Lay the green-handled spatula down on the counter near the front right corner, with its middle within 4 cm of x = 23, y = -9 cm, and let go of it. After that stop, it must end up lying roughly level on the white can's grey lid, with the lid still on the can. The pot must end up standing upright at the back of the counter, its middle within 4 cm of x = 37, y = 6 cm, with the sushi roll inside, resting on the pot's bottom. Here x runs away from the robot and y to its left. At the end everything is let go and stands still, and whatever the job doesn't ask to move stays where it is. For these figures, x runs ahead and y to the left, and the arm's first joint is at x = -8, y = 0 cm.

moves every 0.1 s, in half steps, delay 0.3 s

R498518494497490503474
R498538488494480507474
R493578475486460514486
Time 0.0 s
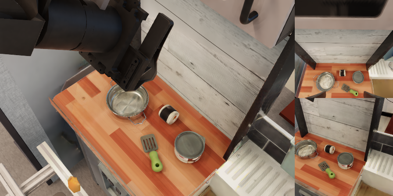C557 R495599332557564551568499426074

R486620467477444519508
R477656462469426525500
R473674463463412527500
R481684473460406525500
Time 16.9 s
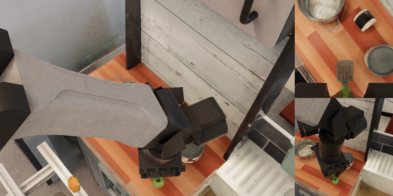C557 R504663310495595532600503505017

R512524487502514493490
R510522488500512496490
R509524490500512496490
R504528492499510498490
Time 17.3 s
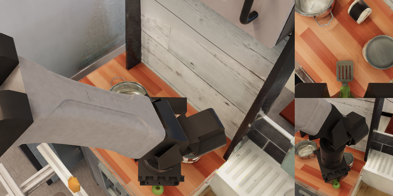C557 R505665308499594533600501500017

R502534493499510498490
R499534492498508501490
R496532491498508501490
R496530491497508503490
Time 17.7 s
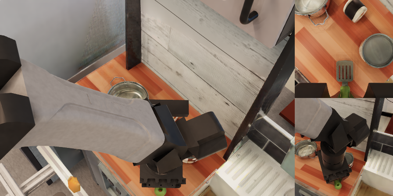C557 R506666308502594534600499498017

R494528489497508503490
R494526489497508503490
R494526489497508503490
R494524489497506503490
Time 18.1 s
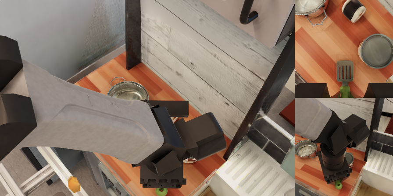C557 R506667308502594534600498498017

R497514493
R501504497
hold
hold
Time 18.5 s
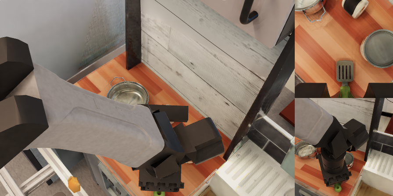C557 R505670307501594533600500495017

hold
hold
hold
R498500501500500500532
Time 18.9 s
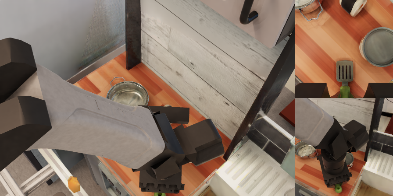C557 R506670307503594533600499495017

R498498501500500500532
R498498501500500500527
R500498500500500500505
R506484500501500497500
R510470498502500495500
